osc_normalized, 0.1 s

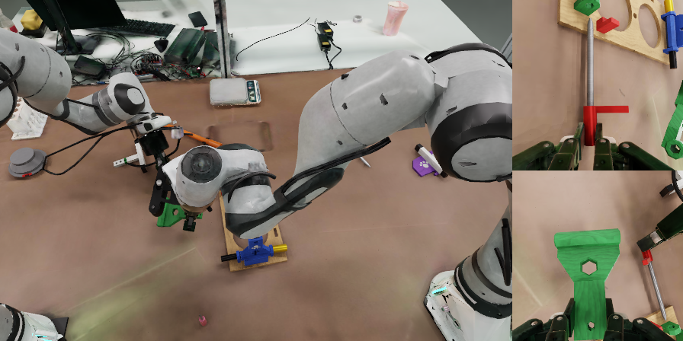R 274 130 95, 31 21 -93, 94 -20 27, 34. L 410 196 32, -64 -31 -71, -73 -5 68, 15. Camera -202 3 857, 62 -6 -79, -10 -99 0

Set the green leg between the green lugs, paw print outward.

[0.030, -0.030, 0.026, -0.067, -0.050, 0.074, 0.99, 0.000, 0.000, 0.000, 0.000, 0.000, 0.000, 1.00]
